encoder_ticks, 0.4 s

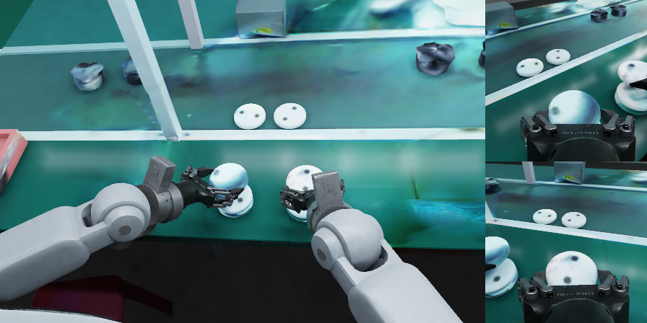R joints -68 48 4 114 49 -37 22, 510 -189 78, 76 20 -61, 26 -97 0, 84. L joints 41 -53 28 -107 -59 35 -29, 515 -18 78, 65 -45 -61, -57 -82 0, 84. Camera 1 -200 855, 58 16 -80, 10 -99 -12
1278,2598,2094,3341,2604,1623,2303,84,2520,1445,2370,833,1378,2447,1722,84

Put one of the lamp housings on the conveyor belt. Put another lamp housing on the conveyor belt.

1298,2601,2090,3320,2605,1621,2292,66,2514,1437,2368,845,1367,2444,1706,65
